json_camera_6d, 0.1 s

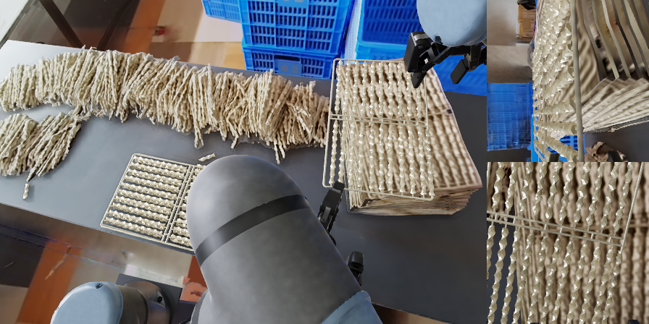R 322 -139 514, 11 44 89, 99 -7 -9, 61. L 202 65 661, 49 -70 53, 6 63 78, 36. Camera 761, -11 -44 -89
{"right": {"position": [0.322, -0.139, 0.514], "rotation": [-0.020, -0.893, 0.449, 0.993, -0.069, -0.092], "gripper": 0.061}, "left": {"position": [0.202, 0.065, 0.661], "rotation": [0.871, 0.350, -0.345, 0.057, 0.626, 0.778], "gripper": 0.036}}

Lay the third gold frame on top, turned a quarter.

{"right": {"position": [0.322, -0.139, 0.514], "rotation": [-0.019, -0.893, 0.449, 0.993, -0.068, -0.093], "gripper": 0.062}, "left": {"position": [0.215, 0.040, 0.672], "rotation": [0.871, 0.348, -0.345, 0.058, 0.626, 0.778], "gripper": 0.033}}
